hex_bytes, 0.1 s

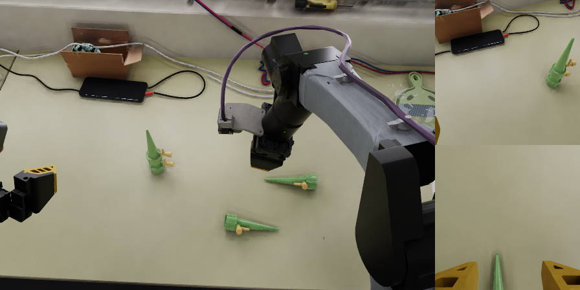R 77 610 374, -28 96 6, 13 -2 99, 38. L -288 485 282, 37 47 80, 91 -1 -42, 93. Camera 699, 0 84 54, 100 0 0

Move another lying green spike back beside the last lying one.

7A97FC81080B77D803970800800800800800800000
